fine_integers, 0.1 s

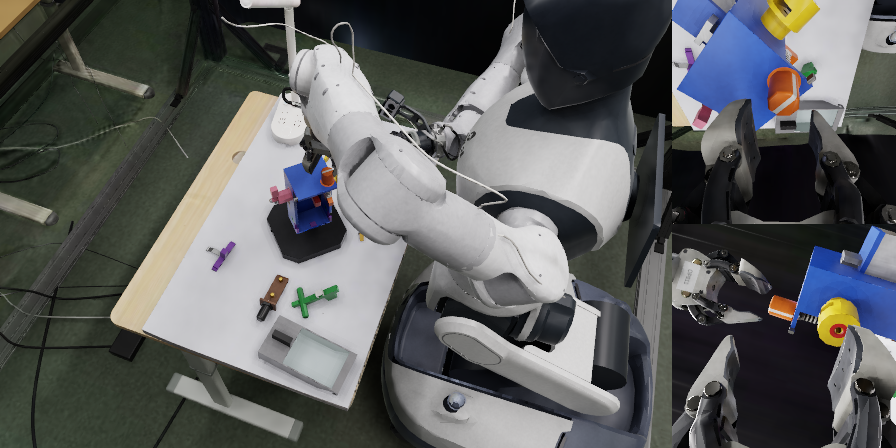R 331 -37 270, 74 65 19, 29 -4 -96, 69. L 384 70 318, 0 -2 -100, -100 1 0, 38. Camera 110 743 1244, 19 -51 -84, -94 -35 0
33139,-3729,27026,-13675,4409,-8894,6932,38448,6977,31839,22062,-22244,197,3768

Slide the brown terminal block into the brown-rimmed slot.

33142,-3734,27026,-13678,4415,-8896,7032,38257,10528,32520,22738,-22099,1080,4346
